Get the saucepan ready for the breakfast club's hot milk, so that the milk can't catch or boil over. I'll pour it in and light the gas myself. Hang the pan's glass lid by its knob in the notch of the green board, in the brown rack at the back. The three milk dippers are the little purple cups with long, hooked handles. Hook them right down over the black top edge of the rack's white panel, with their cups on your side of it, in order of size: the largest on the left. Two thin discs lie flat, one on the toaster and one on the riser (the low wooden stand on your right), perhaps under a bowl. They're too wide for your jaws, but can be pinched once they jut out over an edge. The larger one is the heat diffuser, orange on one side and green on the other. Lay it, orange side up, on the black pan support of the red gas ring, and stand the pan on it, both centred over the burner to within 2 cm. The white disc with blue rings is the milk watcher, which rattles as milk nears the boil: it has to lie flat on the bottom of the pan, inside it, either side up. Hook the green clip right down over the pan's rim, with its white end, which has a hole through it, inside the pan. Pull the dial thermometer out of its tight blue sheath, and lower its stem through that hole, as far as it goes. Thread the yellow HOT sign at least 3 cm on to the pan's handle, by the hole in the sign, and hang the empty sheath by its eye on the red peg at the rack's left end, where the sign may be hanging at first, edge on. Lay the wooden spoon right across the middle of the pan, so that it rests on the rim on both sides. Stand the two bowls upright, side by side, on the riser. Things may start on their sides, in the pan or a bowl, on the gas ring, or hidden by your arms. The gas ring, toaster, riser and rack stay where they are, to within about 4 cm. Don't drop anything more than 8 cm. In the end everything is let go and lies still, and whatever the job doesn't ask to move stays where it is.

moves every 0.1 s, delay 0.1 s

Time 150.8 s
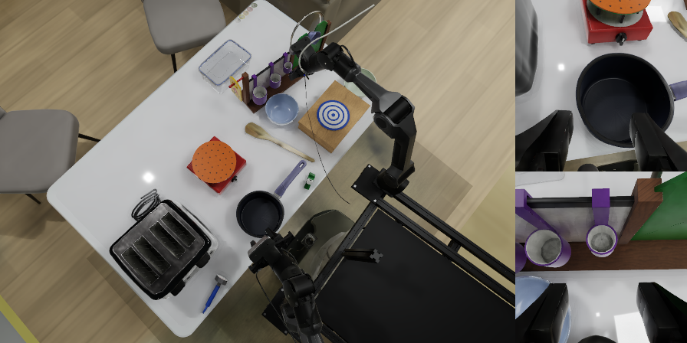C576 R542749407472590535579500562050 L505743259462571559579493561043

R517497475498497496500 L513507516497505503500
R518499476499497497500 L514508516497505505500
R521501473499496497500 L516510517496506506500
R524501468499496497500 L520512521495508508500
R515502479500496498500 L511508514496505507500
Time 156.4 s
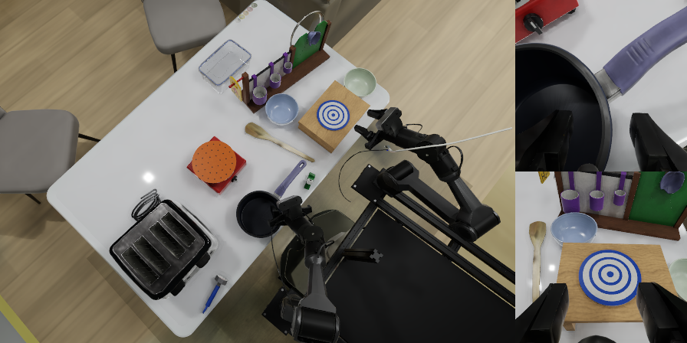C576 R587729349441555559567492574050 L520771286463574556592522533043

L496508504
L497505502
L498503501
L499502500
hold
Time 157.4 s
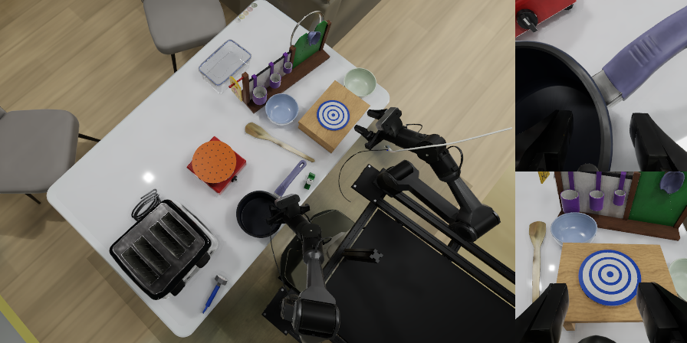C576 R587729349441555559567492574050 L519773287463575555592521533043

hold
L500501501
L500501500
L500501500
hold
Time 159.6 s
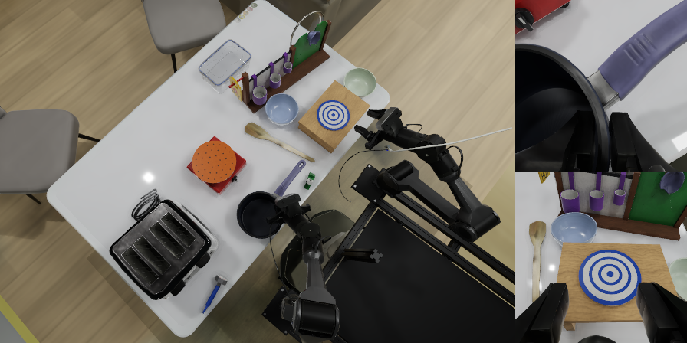C576 R587729349441555559567492574050 L520773287465576554593521531010

L496447509506503504491
L496445511506503504491
L491435516506503503491
L486425522507503502491
L479419529509505503492
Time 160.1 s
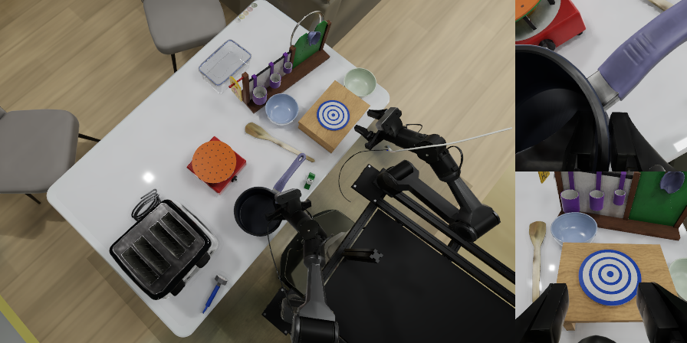C576 R587729349441555559567492574050 L517755290462574555592522533010

L476417534510508503491
L472422542512511504492
L470426549512513505492
L471439549513514505492
L474446547513515505491
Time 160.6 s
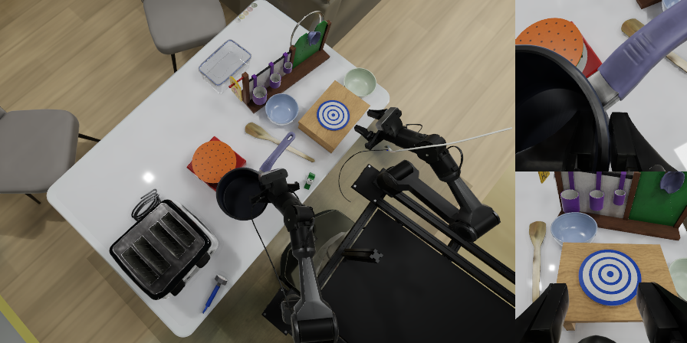C576 R587729349441555559567492574050 L505736301465574557593522530010

L476448544515514506492
L483449538516512506492
L481446538518513506492
L477444539519514507492
L475442541520514507492
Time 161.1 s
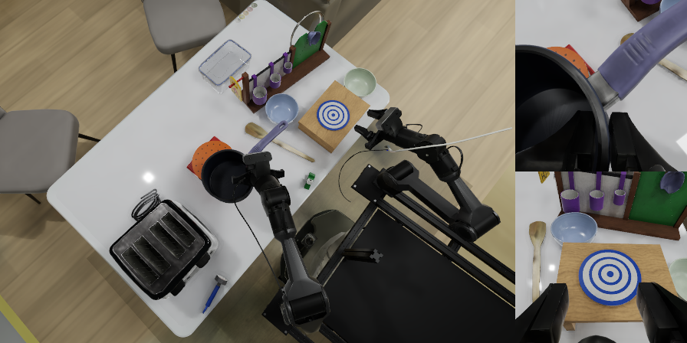C576 R587729349441555559567492574050 L494734313475576560597520514010

L477441538520512508492
L481441533521511508492
L485440528521510507492
L487439525522509507492
L489438523522508507492
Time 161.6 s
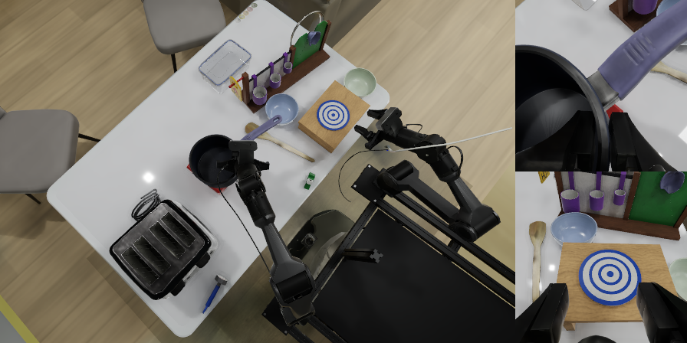C576 R587729349441555559567492574050 L486734321484576563598521501010

L491437521522506507492
L493437519522504506492
L494436518522503506492
L494435518522503506492
L493434518522503506492
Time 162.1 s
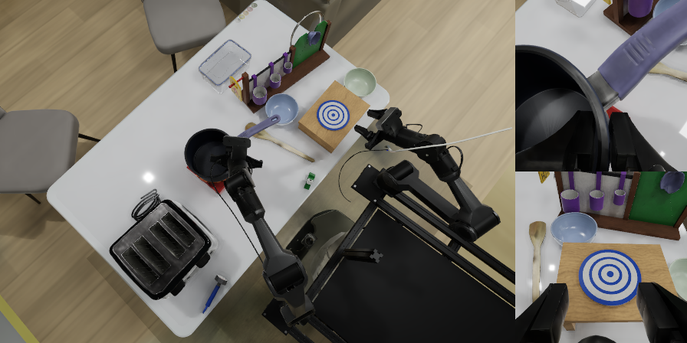C576 R587729349441555559567492574050 L482735325490576565597521491010

L495434516522502506492
L498434514522501506492
L500434512522500505492
L501433512523499505492
L501433512523499505492
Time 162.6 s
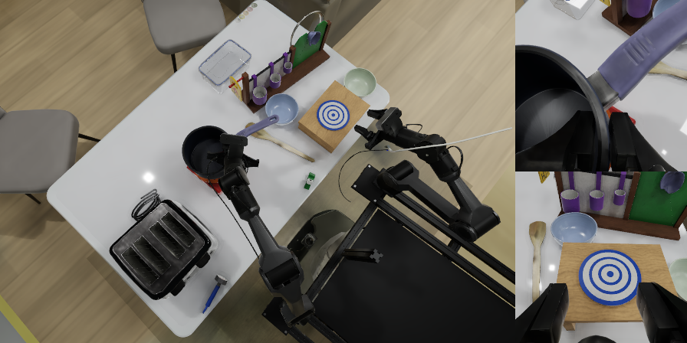C576 R587729349441555559567492574050 L481735326492576565597521488010

L501433511523498505492
L500437510521498505491
L498446508518498505492
L497463507513498504492
L496483505507498503492
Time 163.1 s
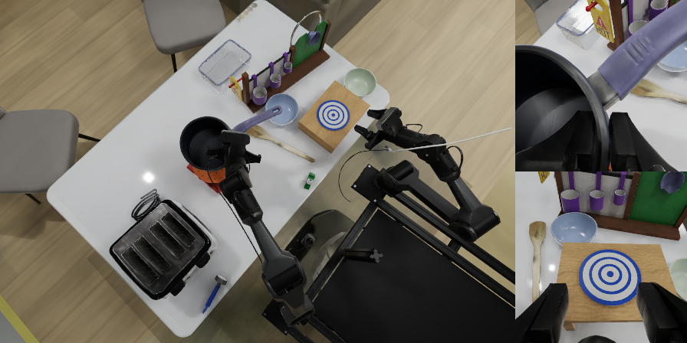C576 R587729349441555559567492574050 L482720329489563577596526492010

L496498503502498501491
L497504502
L498505501
L498505501
L498516500497500500491
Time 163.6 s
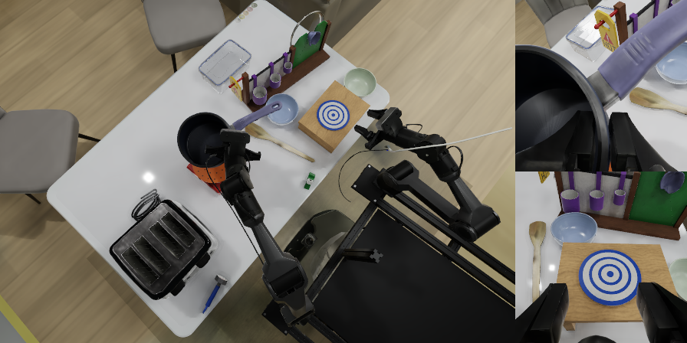C576 R587729349441555559567492574050 L481718329488560579596527494010

L499527499495501500492
L500538497492502500492
L501544496491503500491
L502545496490503500492
L502543496491503500492
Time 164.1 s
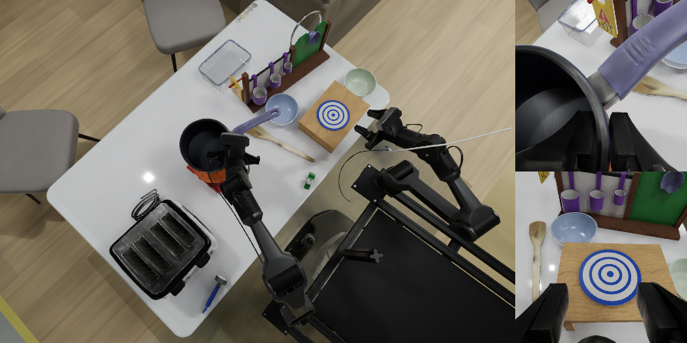C576 R587729349441555559567492574050 L481731328489567573596526491010

L502529497494503500492
L501525497494503500492
L502523497494503500492
L503523497495503499492
L503521496495502499492
